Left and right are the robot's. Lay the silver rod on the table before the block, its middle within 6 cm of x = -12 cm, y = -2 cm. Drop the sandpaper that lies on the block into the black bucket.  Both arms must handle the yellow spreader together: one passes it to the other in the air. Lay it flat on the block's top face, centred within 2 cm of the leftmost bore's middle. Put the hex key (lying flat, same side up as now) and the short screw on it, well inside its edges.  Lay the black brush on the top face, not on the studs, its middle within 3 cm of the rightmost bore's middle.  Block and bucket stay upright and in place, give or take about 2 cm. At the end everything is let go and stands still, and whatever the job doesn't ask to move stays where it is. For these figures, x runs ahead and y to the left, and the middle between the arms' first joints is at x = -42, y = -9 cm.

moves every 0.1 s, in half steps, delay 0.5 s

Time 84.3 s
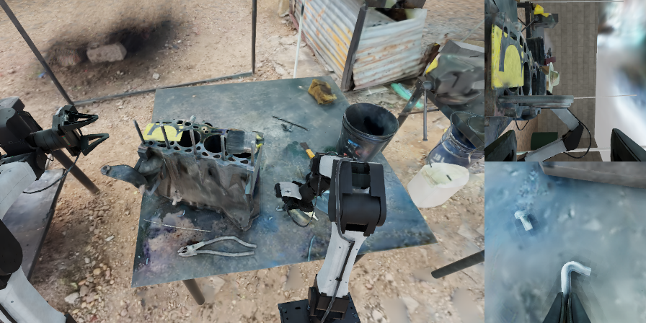C550 R535699360444583494488499599005 L405619378592501539501400501065

R511458509
R512446513504500498500
R511448523510500499500
R508454527514500500500
R507462523514500500500
R505462524514500500500
R505462524514502502500
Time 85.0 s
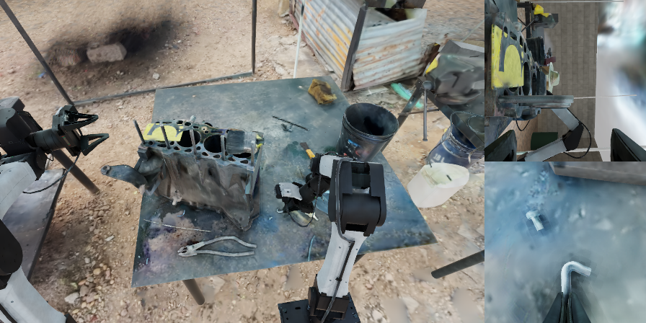C550 R535698358445583490487503599005 L405619378592501539501400501065

R505460524514502502500
R503466520512500502500
R502476514508500503500
R499490506
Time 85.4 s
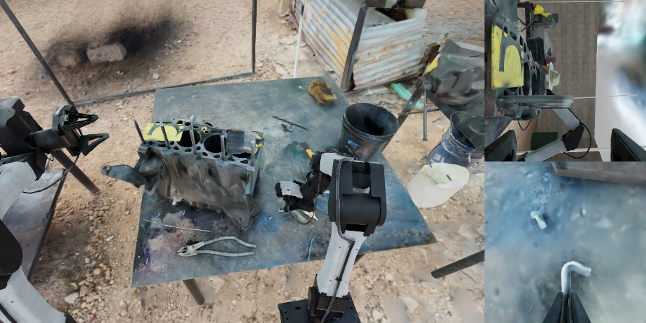C550 R536697358446584489487505599005 L405619378592501539501400501065

R498496502
hold
hold
hold
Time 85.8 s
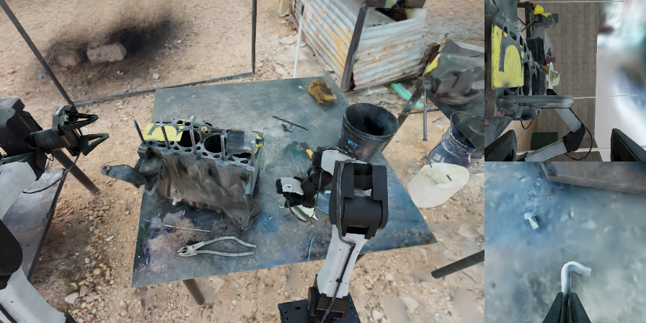C550 R536693361447584493487500599005 L405619378592501539501400501065

hold
hold
hold
hold
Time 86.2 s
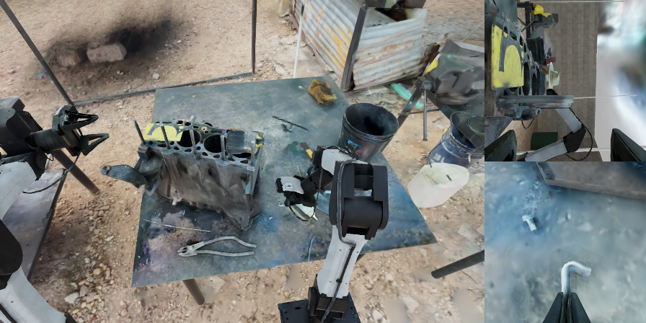C550 R536692361446584493486499599005 L405619378592501539501400501065

hold
R501478508502502500500
R502454516504504501500
R502424550514512502500
R500406577521518505500
R492392596525524509500
R486386599526528513500
